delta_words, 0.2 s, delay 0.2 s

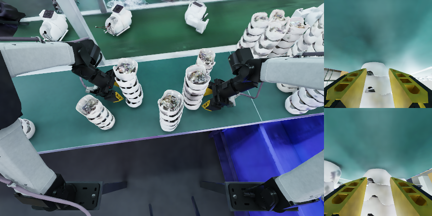R 171 512 283, -56 82 5, -2 5 -100, 45. L -175 513 320, 55 83 -4, 14 -4 99, 45. Camera 549, -1 90 43, 100 1 0

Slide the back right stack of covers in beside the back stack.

R right 6 down 13 near 6 tipnear 4 cw 3 close 1 L left 1 down 12 near 11 tipnear 3 ccw 1 tipright 1 close 1
